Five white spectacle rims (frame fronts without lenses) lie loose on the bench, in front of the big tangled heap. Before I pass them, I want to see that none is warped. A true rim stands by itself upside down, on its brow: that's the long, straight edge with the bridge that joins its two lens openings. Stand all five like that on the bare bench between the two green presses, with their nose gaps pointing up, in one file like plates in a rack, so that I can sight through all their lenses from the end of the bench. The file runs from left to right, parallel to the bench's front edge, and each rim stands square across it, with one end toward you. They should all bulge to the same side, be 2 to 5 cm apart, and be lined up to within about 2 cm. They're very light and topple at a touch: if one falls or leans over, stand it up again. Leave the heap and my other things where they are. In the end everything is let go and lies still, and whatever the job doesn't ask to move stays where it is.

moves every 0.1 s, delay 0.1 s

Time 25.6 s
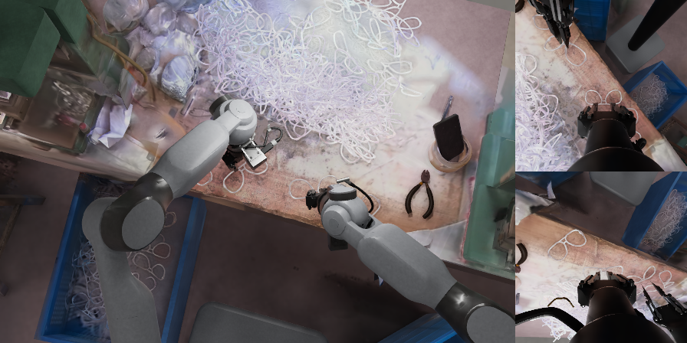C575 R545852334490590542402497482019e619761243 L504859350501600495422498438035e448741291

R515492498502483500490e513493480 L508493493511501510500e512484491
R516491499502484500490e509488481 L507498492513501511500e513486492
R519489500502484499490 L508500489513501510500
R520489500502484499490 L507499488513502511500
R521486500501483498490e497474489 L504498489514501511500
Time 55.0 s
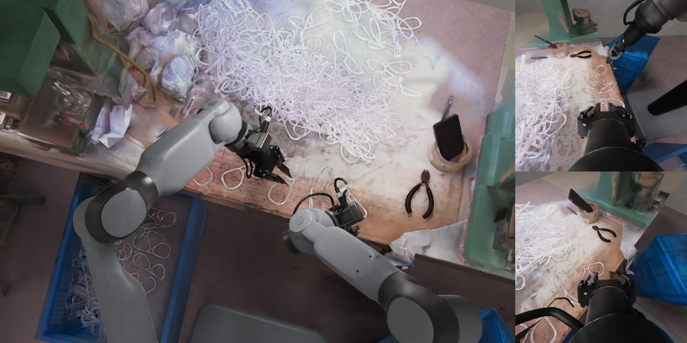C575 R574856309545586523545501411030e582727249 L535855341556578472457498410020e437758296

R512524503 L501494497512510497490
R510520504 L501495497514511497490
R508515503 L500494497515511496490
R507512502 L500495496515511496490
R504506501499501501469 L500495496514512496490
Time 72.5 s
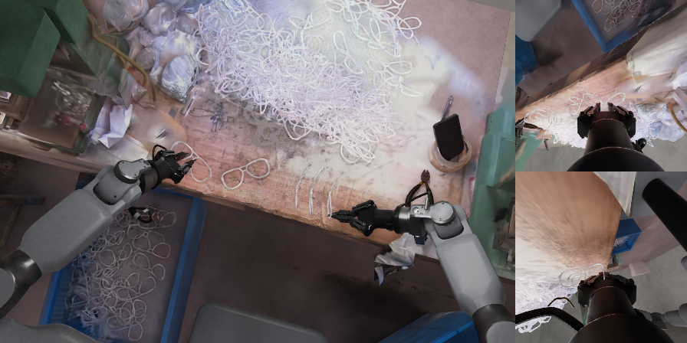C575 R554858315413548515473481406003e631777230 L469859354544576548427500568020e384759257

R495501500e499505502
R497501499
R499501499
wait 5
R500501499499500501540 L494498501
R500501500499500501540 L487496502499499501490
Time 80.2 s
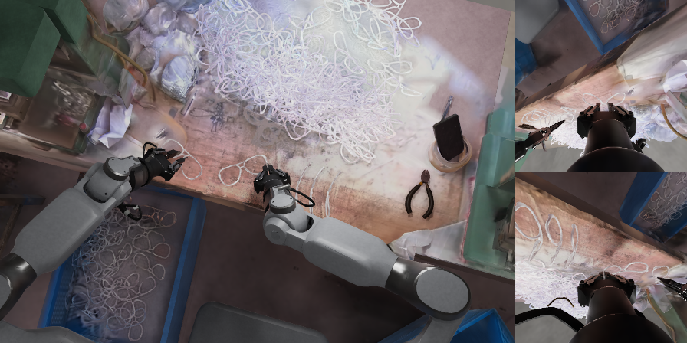C575 R511855353488573567402501481002e602777261 L463859356543576548426500568020e382760254

R506500502
R506500502
R505500501
R502500501
hold
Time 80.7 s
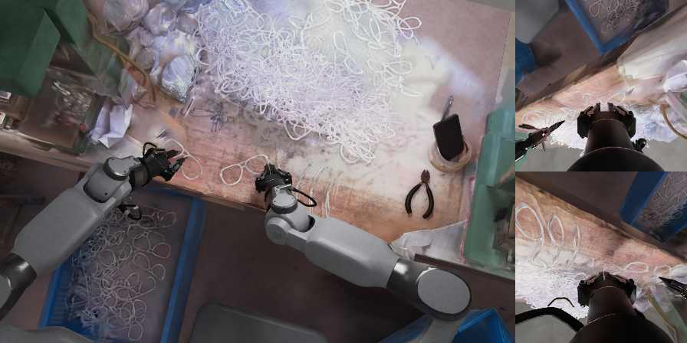C575 R513855353488573568402501482002e603777261 L463859356543576548426500568020e382760254

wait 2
R505496497497504503498
R509492494494508506498
R513488493493511509498
R513487492492512510498
R514486492492513510498
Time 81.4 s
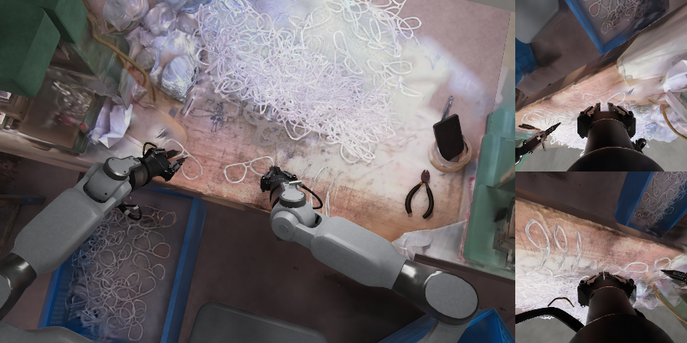C575 R516853351489577563401492492002e605777259 L463859356543576548426500568020e382760254

R514485492492513510498
R515487492491513510498
R516488492491513510498
R516489492491514509498
R517491492491514509498
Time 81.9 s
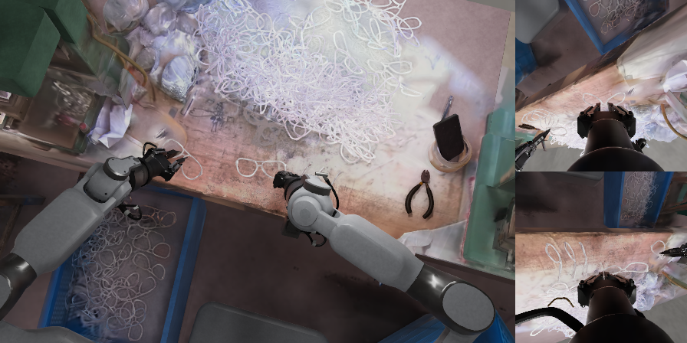C575 R525847347488586550406475521003e611777255 L463859356543576548426500568020e382760254

R516493491491513510498e511507491
R518495491491514510498e512508490
R517498490490514510498
R517498490490514510498
R518498490491514509498
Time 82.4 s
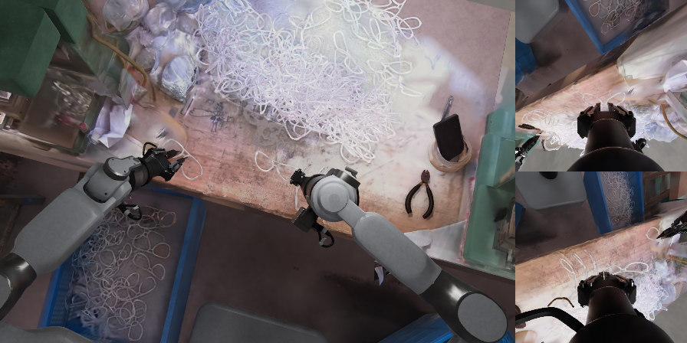C575 R534844342483591538419465548003e616779250 L463859356543576548426500568020e382760254

R517499489491513509498
R516499489490513510498
R518499490490514510498e511496488
R518498491490514510498e511494487
R519497491491514509498
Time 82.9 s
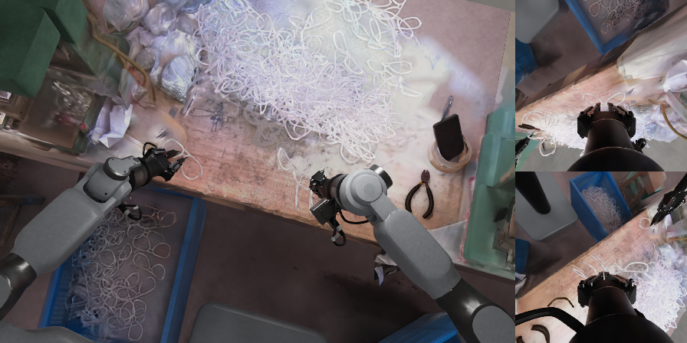C575 R544845337475593526440464572003e622780244 L463859356543576548426500568020e382760254

R519497490490514509498
R517498489490513510498
R517498490490513510498
R518498490490513510498e511496484
R518497491491513511498e510495484
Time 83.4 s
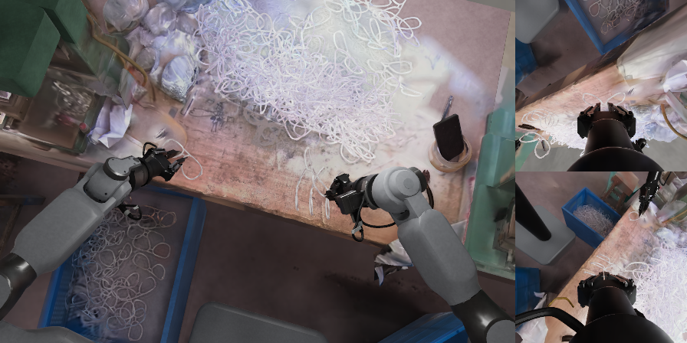C575 R553844331463592516465471589003e627781237 L463859356543576548426500568020e382760254

R521497491491514510498
R519499490490514510498
R517500489489513510498
R516501489489512510498
R516502490490513511498e508500485
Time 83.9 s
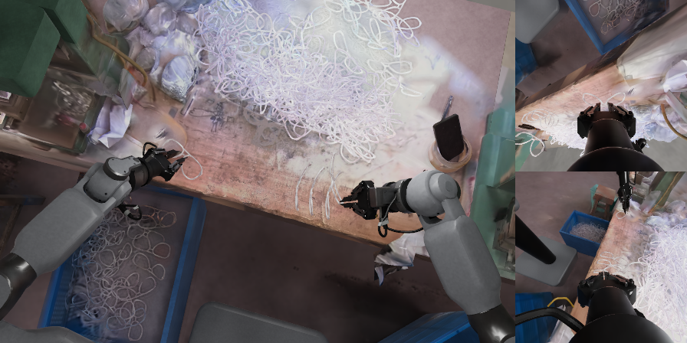C575 R563844326450586510492484598003e632782230 L463859356543576548426500568020e382760254

R514506490490513511498e508501485
R516510490489512510498
R510512490489511511498
R508515491489512511498
R503517493489511511498
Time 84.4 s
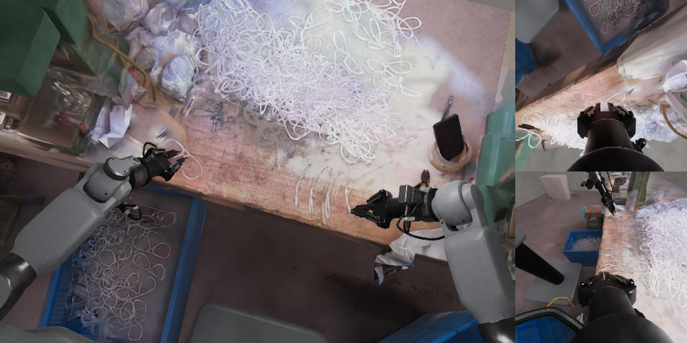C575 R569848320437577507512501599003e635785223 L463859356543576548426500568020e382760254

R499519494490510511498
R497520497493507507498
R497518499496503503498e499503502
R494513501498501502498e498500504
R494508501
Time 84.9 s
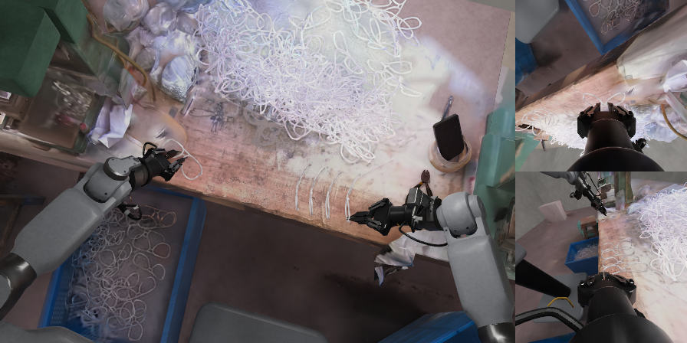C575 R570859317427568506525518595003e636790221 L463859356543576548426500568020e382760254

R492505501
R492507501
R492508501
R492507501
R493506501
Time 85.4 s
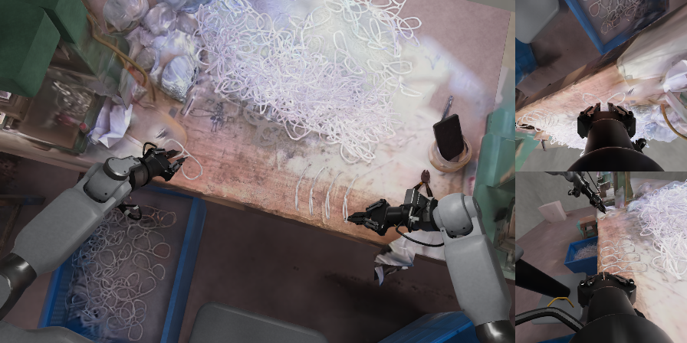C575 R569862318427568506525519595003e636791222 L463859356543576548426500568020e382760254

R494505500
R495504500
R495504500
R495503500e499495504
R495503500e499495504
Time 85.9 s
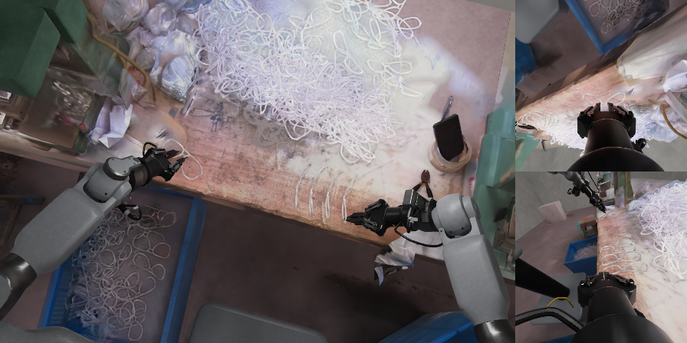C575 R569864318427568506525519595003e635792222 L463859356543576548426500568020e382760254

R495503500
R495503500
R495503500
R497503499
R498503499
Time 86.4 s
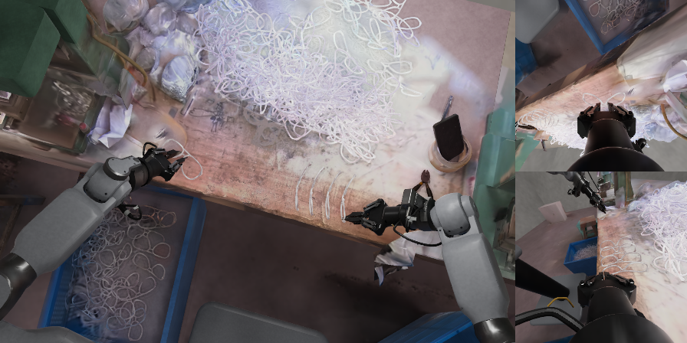C575 R568864318426567506525518595002e635791223 L463859356543576548426500568020e383760255

R498503499
R499502499
R499502499
R499502499
R499502499
R499502499
R499502499
R499502499
R499502499
R499502499499500500540 L505499498497496498490
R499503499499500500540 L511497496493492496490
R499500500500500500534 L517495493490490495490
R499497501501500500514 L518494493489489494490
R499497501 L519495492488488494490
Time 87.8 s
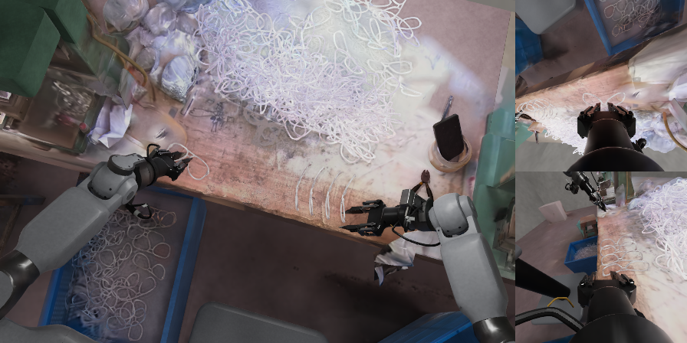C575 R567865318427568505525520595042e635791223 L468857354543579545418512557020e384758256

R500498501 L519496492487488494490e515482512
R506494500 L520495491487488494490e517479513
R510491499 L517495494488488496490
R517485499 L517496494488488495490
R523483498 L518496494488488495490
